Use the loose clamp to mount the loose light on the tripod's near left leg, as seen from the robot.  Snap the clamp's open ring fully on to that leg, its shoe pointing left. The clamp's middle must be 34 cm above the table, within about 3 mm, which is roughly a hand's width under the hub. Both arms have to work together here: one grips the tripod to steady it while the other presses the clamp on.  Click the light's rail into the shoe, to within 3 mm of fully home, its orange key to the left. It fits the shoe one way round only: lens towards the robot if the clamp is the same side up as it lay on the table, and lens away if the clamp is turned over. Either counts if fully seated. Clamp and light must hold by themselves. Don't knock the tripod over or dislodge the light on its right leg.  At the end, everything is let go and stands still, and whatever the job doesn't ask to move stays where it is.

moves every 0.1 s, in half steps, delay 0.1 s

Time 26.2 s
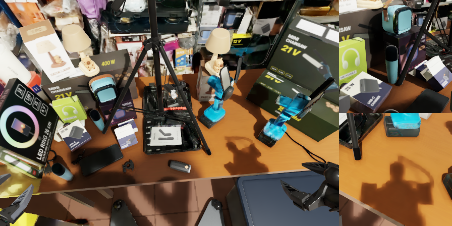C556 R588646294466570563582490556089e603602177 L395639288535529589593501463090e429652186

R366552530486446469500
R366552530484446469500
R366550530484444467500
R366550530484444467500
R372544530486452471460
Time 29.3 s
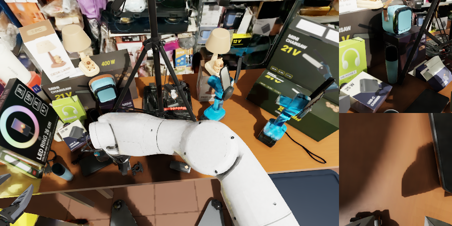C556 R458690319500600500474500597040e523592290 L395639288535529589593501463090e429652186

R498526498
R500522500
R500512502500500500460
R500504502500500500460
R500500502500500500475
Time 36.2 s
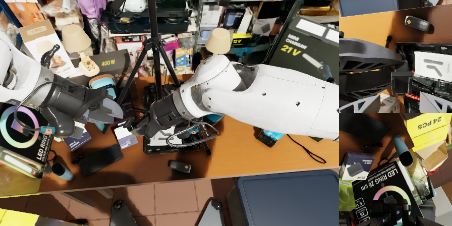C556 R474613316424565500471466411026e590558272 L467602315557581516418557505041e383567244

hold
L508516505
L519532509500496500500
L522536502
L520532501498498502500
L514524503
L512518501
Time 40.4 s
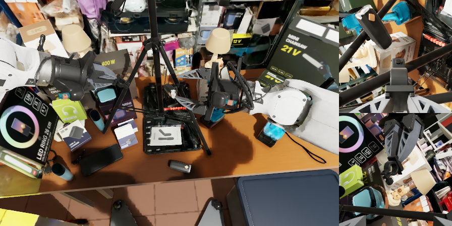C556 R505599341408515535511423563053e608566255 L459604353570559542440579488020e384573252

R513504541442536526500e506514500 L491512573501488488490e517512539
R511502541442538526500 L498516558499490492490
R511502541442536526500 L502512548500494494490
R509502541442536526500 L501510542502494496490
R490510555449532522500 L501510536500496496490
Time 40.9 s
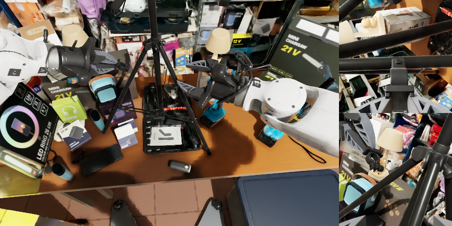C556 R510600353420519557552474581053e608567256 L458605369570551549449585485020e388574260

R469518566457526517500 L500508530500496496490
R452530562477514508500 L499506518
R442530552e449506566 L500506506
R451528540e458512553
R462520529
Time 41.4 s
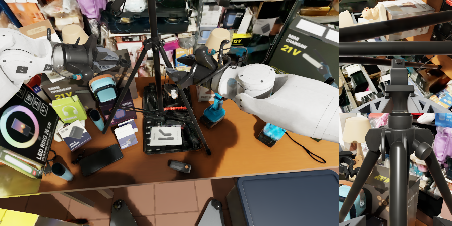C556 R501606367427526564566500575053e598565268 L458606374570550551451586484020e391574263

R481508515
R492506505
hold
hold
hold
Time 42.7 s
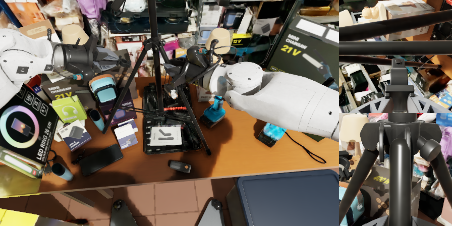C556 R497607371427526564566500575017e594565273 L458606374570550551451586484020e391574263

R500502500500500500486
R500502500500500500486
R500500500500500500486
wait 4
L504502500
L510504501498498498490
L514506499
L516508497
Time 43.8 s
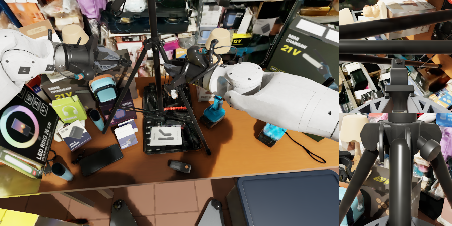C556 R497607371427526564566500575015e594565273 L459606374570549551452586483020e391574264

L516508497
L518510497
L518510497
L518512495
L518512495
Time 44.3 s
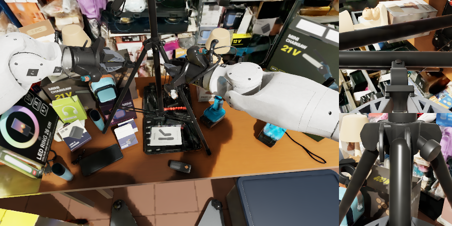C556 R497607371427526564566500575015e594565273 L462608374570549551452586483020e391574264

L518512497
R498500498 L518512495
R496500498 L518512493
R496500498 L516512493
R494500496 L516510493
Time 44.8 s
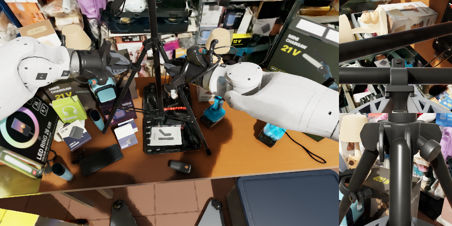C556 R497607371428526564566500575015e594565273 L466610374570549552452586483020e391575265

R492500495 L515510491
R491500493 L517512489
R489500493 L519514489
R487500491 L517514487
R487500491 L515512487
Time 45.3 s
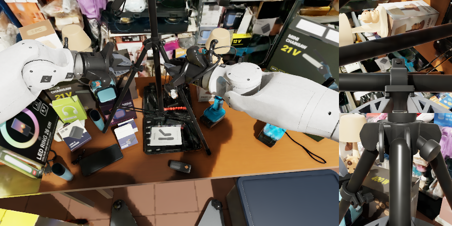C556 R497607371428526565567499574015e594565273 L468611374569549553452586483020e391575265

R487500491 L513510487
R487500491 L513510487
R487500491 L513510487
R487500491 L513510487
R487500491 L513510487
R487500491 L513510487
R487500491 L513510487
R491500493 L511508489
R496500494 L508506493
R498500496 L504502496
R502500500 L502500498
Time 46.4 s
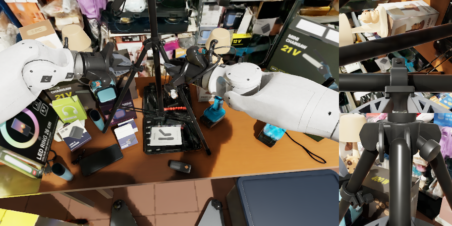C556 R497607371428526565567499574015e594565273 L468611374570549552452586483020e391575265

R500500500 L502500498498502498521
L502500496498502498521
L502502496500500498517
hold
hold
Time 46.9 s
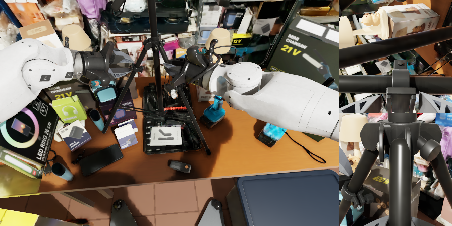C556 R497607371428526564566500575015e594565273 L468611373571549551453586483040e392575265

hold
hold
L484494479498498502512
L469488460496496504512
L487512437491488511507
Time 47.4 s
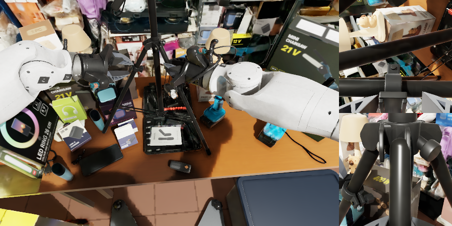C556 R497607371428526564566500575015e594565273 L466611370569551551452585481048e390575263

L512546419485480519500
L539568405482480521500
L546572410482478521500
L549580408480478524500
L551582408480478524500
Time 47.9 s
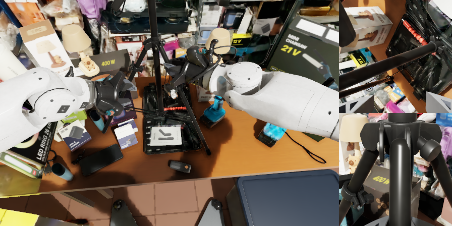C556 R497607371428526564566500575015e594565273 L470626351547569555444571458051e387573256

L553582408480480524500
L551584408478480524500
L558588418476478526500
L567590427476476528500
L568580447478480526500
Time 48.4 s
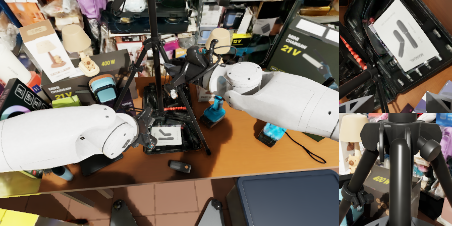C556 R497607371427526564566500575015e594565273 L481647330517587547446548431051e400567270

L564568465482484521500
L559558478483484519500
L558558476483484519500
L568570475480478524500
L580582468474472528500
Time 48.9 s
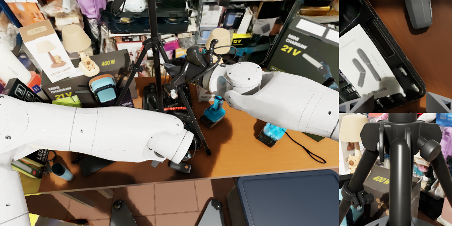C556 R497607371427526564566500575015e594565273 L496664322492595532454524415051e430569288

L572574477480476528500
L563560485488482523500
L545546487489486517500
L535536487491488513500e595520479
L518520495494494506500e555506484
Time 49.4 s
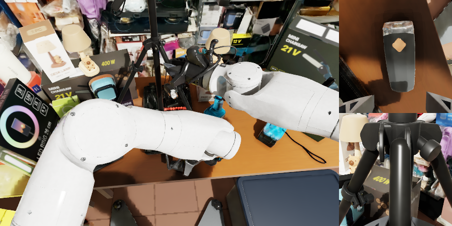C556 R497607371427526564566500575015e594565273 L511680316470595511469501405051e467573290

L504504504
L498498504
L500498504
hold
hold
hold
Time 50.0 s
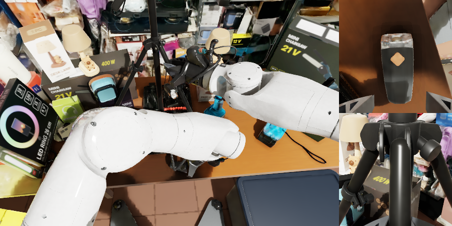C556 R497607371427526564566500575015e594565273 L512681316468594510470499405051e473574288

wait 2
L496516500503496510500
L494532500505492518500
L492548499505494516500
L488552499503496512500
L486544499501498508500e525528492
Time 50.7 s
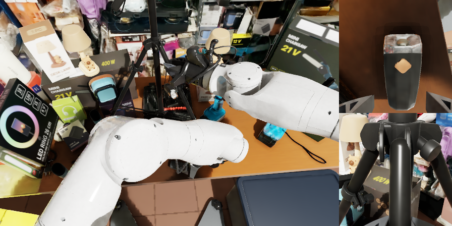C556 R497607371427526564566500575015e594565273 L510687317458590512474500403051e480579286

L488536497e514518495
L488526501
L490520499
L496512498500498500460
L498506498500498500460
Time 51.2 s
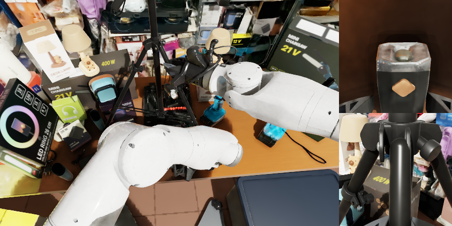C556 R497607371427526564566500575015e594565273 L508694317456589512474500403045e483584286

L500502498500498500462
L500502498498500500470
L500502498498500500470
L500502498500500500470
hold
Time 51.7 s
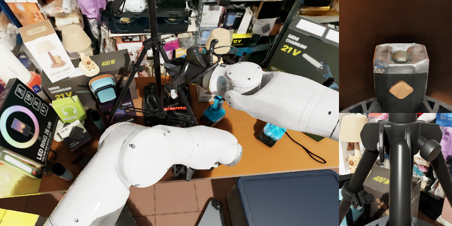C556 R497607371427526564566500575015e594565273 L508695318456589512475500403031e482583286

hold
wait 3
L498474498502504496490
L496446500503510492490
L476410522511518481490
L457390537516526473490
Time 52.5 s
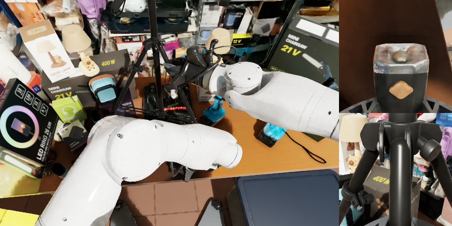C556 R497607371427526564566500575015e594565273 L507689317461591515469503405031e476576286

L435380545518530469490e360362480
L426382552522532468490e354368453
L414380556524532470490
L418382554522532468490
L418382554522530466490
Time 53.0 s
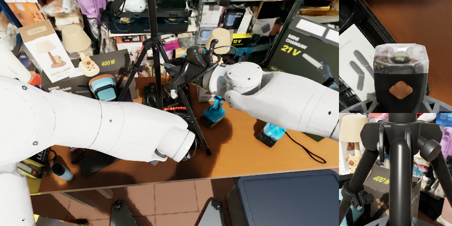C556 R497607371427526564566500575015e594565273 L492663326496593535445528421031e440550279

L420382556522530466490
L425384566522530466490
L431386573522528466490e368534418
L432386581522528466490e387554436
L436390581519528464490
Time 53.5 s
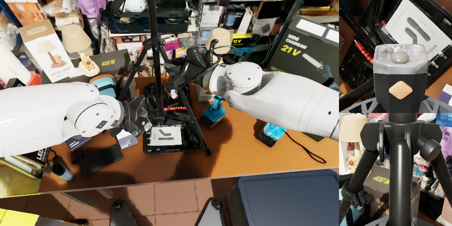C556 R497607371427526564566500575015e594565273 L475636340536582544436556448031e405547259

L432390583519528464490
L432392583520528466490
L436404581520526468490
L442412579518526471490
L462452581511516481490
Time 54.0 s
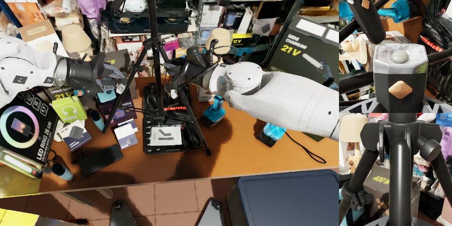C556 R497607371427526564566500575015e594565273 L461609358572559538446581478031e394559257

L483484590507506489490e536538578
L505510568504506496490e535538568
L506520556
L508514529
L505502510
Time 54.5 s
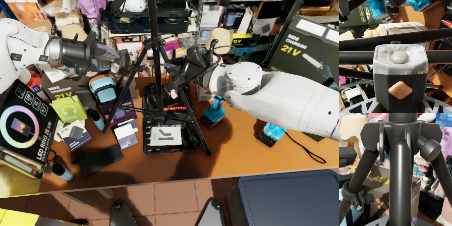C556 R497607371428526564566500575015e594565273 L458607374578551536451586485031e401566271

hold
L500496502
L498496502
L498496502
L498496502
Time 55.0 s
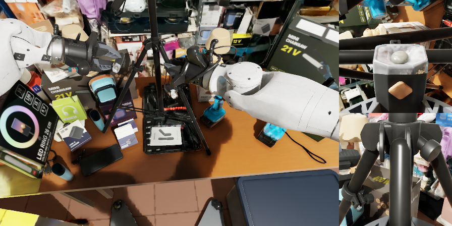C556 R497607371428526564566500575015e594565273 L459607375578551536451586485031e401567272

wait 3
L502500502
L506500502498498500490
L508502501
L510502499
L512504499
L516506499
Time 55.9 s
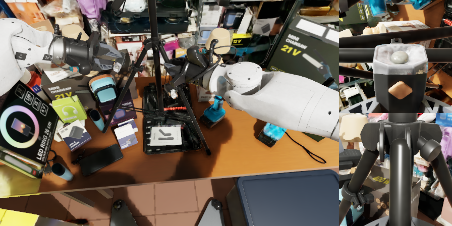C556 R497607371428526564566500575015e594565273 L460607375578551536451586484031e401567272

R500500498 L518508497e492512499
R498500498 L518508495e490514497
R496500498 L516510493
R496500498 L514512495
R496500496 L516510495
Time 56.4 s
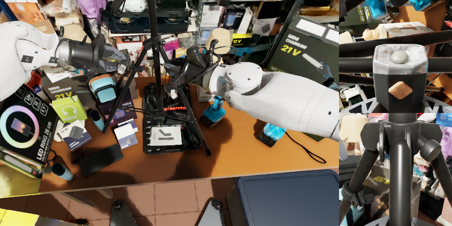C556 R497607371428526564566500575015e594565273 L463609375578551537451586484031e400569272

R494500496 L516510495
R492500495 L514510493
R490500495 L514510493
R489500493 L513512491
R487500493 L515512489e494512498
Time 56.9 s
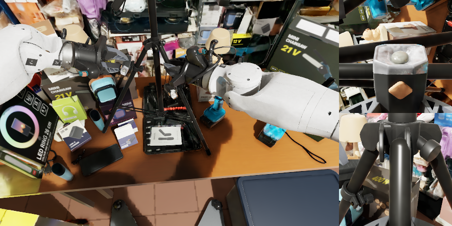C556 R497607371428526565567499574015e594565273 L464609375577551538452586484031e399569271

R487500491 L515512489e494510500
R487500491 L515512489
R487500493 L515512489
R487500493 L515512489
R487500491 L515512489
R487500491 L515512489
R487500493 L515512489
R487500493 L515512489
R492500495 L512508493
R496500496 L508506495
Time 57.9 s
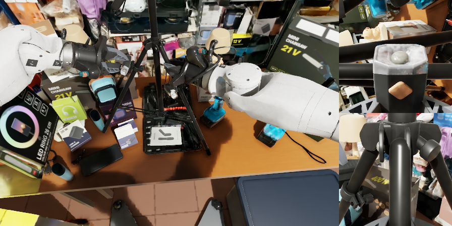C556 R497607371429526565567499574015e594565273 L464609375577551539452586484031e399570271

R498500498 L504502498
R502500500 L500500500
L502500502498502500525
L502502502500500498525
L502502500500500500521
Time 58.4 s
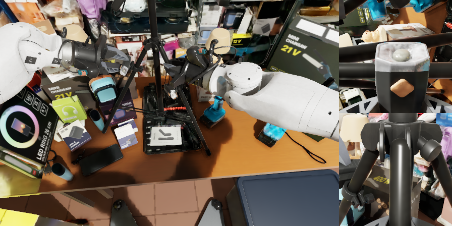C556 R497607371427526564566500575015e594565273 L465609375578551536451586484043e400570272

L502504498
hold
hold
hold
R500500502500500500530 L477484486
R500500502500500500530 L452468471
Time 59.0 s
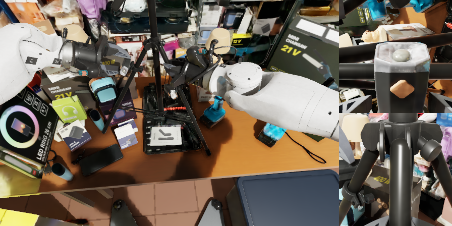C556 R497607370427526563566500575018e595565272 L464609374578552536451585484055e399570271

R523492482500500500523 L433452465
R545484463500500500505 L433450461e460504453
R561478451 L458468477e472510470
R562478447 L487484493
R538486469
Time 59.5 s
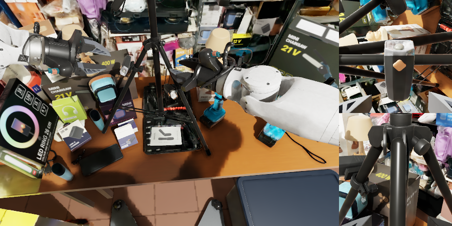C556 R506604363427526563565499576044e602566265 L452601367578552537451586484055e393570264

R511496491
R500502496
hold
hold
hold
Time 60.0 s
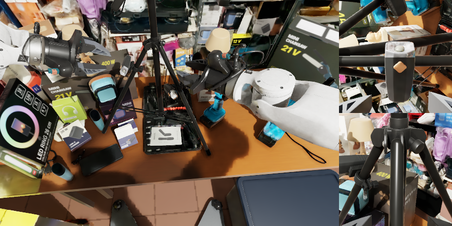C556 R509603360427526563566500576044e606566260 L452601367578551536451586484055e392570264

hold
hold
hold
hold
hold
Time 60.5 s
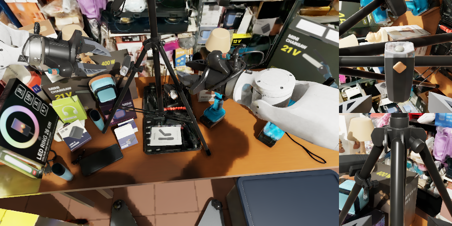C556 R509603360427526563565500576044e606566260 L452601367578551536451586484055e392570264

hold
hold
hold
hold
hold
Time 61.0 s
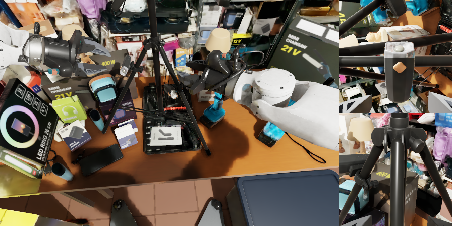C556 R509603360427526563565500576044e606566260 L452601367578551536451586484055e392570264

done
